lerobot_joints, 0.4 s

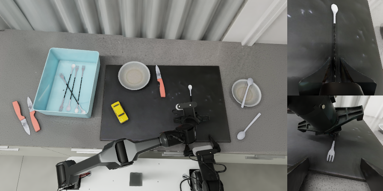R joints 2 -1 3 6 24 -11, 165 -273 23, 93 9 -37, 14 -98 11, 100. L joints -74 143 -140 34 60 -89, 281 -255 21, 59 -32 -74, 1 -91 41, 14. Camera 0 -1 921, 38 -2 -93, 3 -100 3
{"right_j1.pos": 2.3, "right_j2.pos": -0.7, "right_j3.pos": 2.9, "right_j4.pos": 5.7, "right_j5.pos": 23.8, "right_j6.pos": -11.2, "right_grip.pos": 100, "left_j1.pos": -74.3, "left_j2.pos": 143.3, "left_j3.pos": -140.0, "left_j4.pos": 34.1, "left_j5.pos": 60.4, "left_j6.pos": -89.3, "left_grip.pos": 14}

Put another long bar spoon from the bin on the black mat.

{"right_j1.pos": 2.3, "right_j2.pos": -0.7, "right_j3.pos": 2.9, "right_j4.pos": 5.7, "right_j5.pos": 23.8, "right_j6.pos": -11.2, "right_grip.pos": 100, "left_j1.pos": -72.8, "left_j2.pos": 131.0, "left_j3.pos": -129.6, "left_j4.pos": 32.0, "left_j5.pos": 60.9, "left_j6.pos": -86.6, "left_grip.pos": 15}
